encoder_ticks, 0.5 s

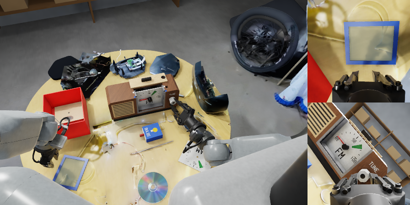R joints -38 49 -47 95 10 -19 51, 555 -96 92, 98 17 -12, 20 -62 76, 31. L joints 130 47 -45 -84 -12 -1 33, 467 457 34, 9 15 -99, -87 50 0, 34. Camera -6 195 891, 58 -20 -79, -33 -94 0
1614,2605,1517,3133,2166,1830,2628,31,3524,2579,1537,1088,1909,2041,2429,34

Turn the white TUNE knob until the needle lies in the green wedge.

1524,2630,1642,3135,2448,2225,2575,24,3524,2579,1537,1088,1909,2041,2429,34
